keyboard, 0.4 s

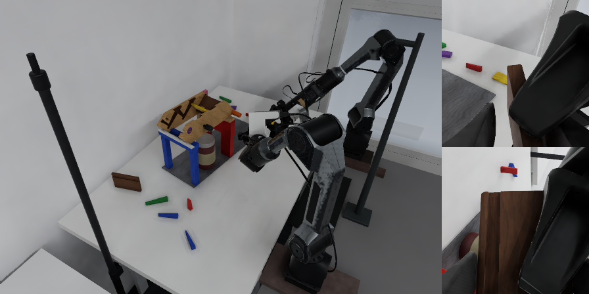R 156 606 846, -78 35 -51, -25 -93 -26, 63. L 144 598 845, 25 21 95, 96 -21 -21, 32. Camera 775, 0 63 78, 100 0 0

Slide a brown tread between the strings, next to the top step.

R> r1 s1 x41 L> r1 s1 x1
